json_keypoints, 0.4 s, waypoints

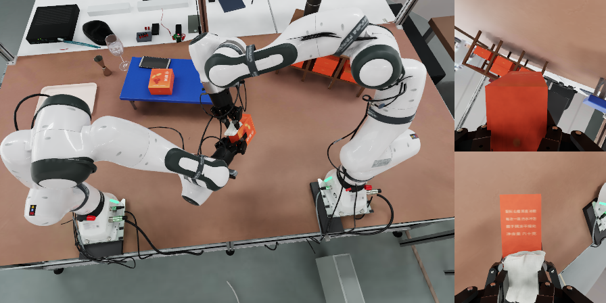R 207 -67 262, -40 -27 -88, -44 -78 44, 37. L 200 -95 197, 79 -58 -20, 46 78 -43, 50. Camera -320 -10 1136, 43 -3 -90, -10 -99 -2
{"right": {"points": [254.6, -35.2, 367.4, 219.4, -45.1, 249.5, 194.1, -89.7, 274.7]}, "left": {"points": [105.9, -24.7, 221.6, 216.5, -67.4, 182.2, 184.2, -121.6, 211.9]}}

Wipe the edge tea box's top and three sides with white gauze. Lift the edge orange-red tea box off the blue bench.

{"right": {"points": [252.7, -35.9, 368.2, 210.0, -58.7, 258.0, 200.9, -74.3, 266.6]}, "left": {"points": [105.6, -22.9, 226.5, 207.1, -81.5, 196.8, 193.2, -104.5, 209.6]}}
